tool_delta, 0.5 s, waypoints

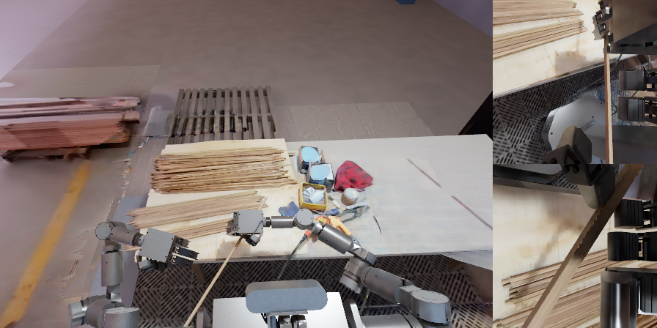R -33 1089 553, -12 99 5, 85 13 -52, 7, tips -61 -80 125, -60 -96 120, -33 -100 106, -5 -90 65. L -258 959 382, 12 99 2, 98 -13 16, 43, tips -57 83 128, -63 131 123, -41 158 128, -11 105 33. Camera 1239, -1 74 67, 100 1 0

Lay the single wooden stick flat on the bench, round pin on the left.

R544488538502505549499t500500500i500500500r500500500 L521423477504502484505i500501500m500501500r500500500
